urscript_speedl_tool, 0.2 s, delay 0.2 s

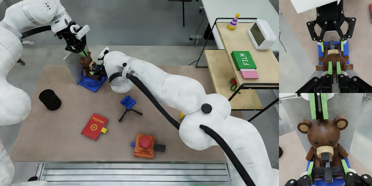R -238 764 637, -80 43 42, 47 0 88, 59. L -277 663 655, 36 91 -19, -48 0 -88, 9. Camera 879, 1 85 53, 100 -2 0

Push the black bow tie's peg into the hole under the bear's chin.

speedl(in_tool([0.009, -0.003, 0.018, 0.00, 0.00, 0.00]), a=5) # right
rq_move(200) # right
speedl(in_tool([-0.002, 0.000, -0.001, 0.00, 0.00, 0.00]), a=5) # left
rq_move(254) # left
